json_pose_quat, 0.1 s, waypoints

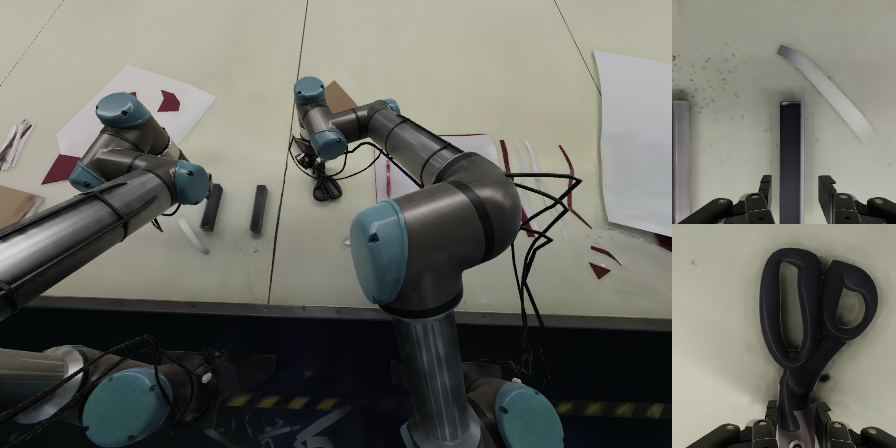R 657 66 15, 1 0 -100, -50 87 0, 33. L 493 391 100, 0 0 -100, 0 100 0, 42. Camera 114 -17 782, 40 2 -92, 3 -100 0
{"right": {"position": [0.657, 0.066, 0.015], "rotation": [0.004, -0.259, 0.966, 0.000], "gripper": 0.033}, "left": {"position": [0.493, 0.391, 0.100], "rotation": [0.001, 0.001, 1.000, -0.002], "gripper": 0.042}}

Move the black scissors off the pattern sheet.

{"right": {"position": [0.657, 0.065, 0.013], "rotation": [0.002, -0.264, 0.964, 0.001], "gripper": 0.000}, "left": {"position": [0.493, 0.392, 0.100], "rotation": [-0.001, 0.004, 1.000, -0.002]}}
